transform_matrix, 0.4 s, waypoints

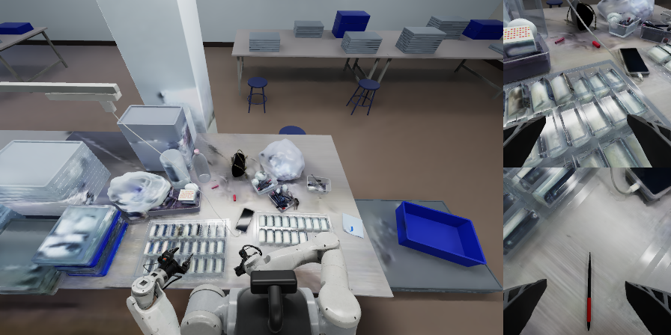R 239 91 76, 33 26 -91, 62 -79 0, 80. L 259 394 174, 76 -32 -56, -37 -93 2, 80. Camera -46 59 1202, 64 0 -76, 1 -100 0
right matrix: 0.714 0.617 0.330 0.239 0.560 -0.787 0.260 0.091 0.420 -0.001 -0.908 0.076; gripper: 0.080
left matrix: 0.525 -0.375 0.764 0.259 -0.194 -0.927 -0.321 0.394 0.829 0.020 -0.559 0.174; gripper: 0.080

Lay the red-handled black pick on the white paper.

right matrix: 0.728 0.600 0.333 0.246 0.543 -0.800 0.255 0.089 0.420 -0.005 -0.908 0.019; gripper: 0.016
